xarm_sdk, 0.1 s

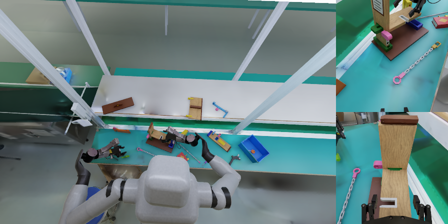R 392 52 127, 26 84 -48, 95 -30 1, 69. L 262 348 107, 35 -56 -75, -84 -54 1, 37. Camera 12 8 1196, 49 1 -87, 6 -100 2
right.set_servo_cartesian([392.2, 52.4, 126.9, 179.1, -61.2, 73.4])
right.set_gripper_position(830)
left.set_servo_cartesian([261.9, 348.1, 106.8, 179.1, -41.2, -56.5])
left.set_gripper_position(447)

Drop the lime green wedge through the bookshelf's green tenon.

right.set_servo_cartesian([392.2, 52.6, 127.0, 179.1, -61.2, 73.4])
right.set_gripper_position(843)
left.set_servo_cartesian([236.1, 349.9, 61.2, 180.4, -31.9, -75.7])
left.set_gripper_position(443)
